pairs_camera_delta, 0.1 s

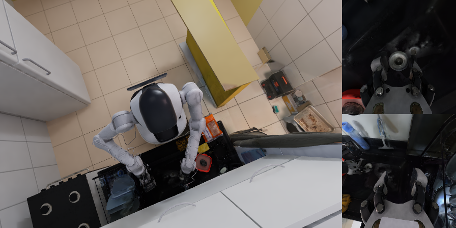R -143 538 1234, 44 81 38, -85 51 -10, 62. L 95 542 1425, -14 68 72, -97 -25 4, 55. Camera 1631, 0 -20 -98

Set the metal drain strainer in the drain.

R: position x=+0 y=+0 z=+0 rotation rx=+0.0 ry=-0.1 rz=+0.0 grip=+1 | L: position x=-34 y=+0 z=+24 rotation rx=+0.6 ry=+1.0 rz=+3.4 grip=-10
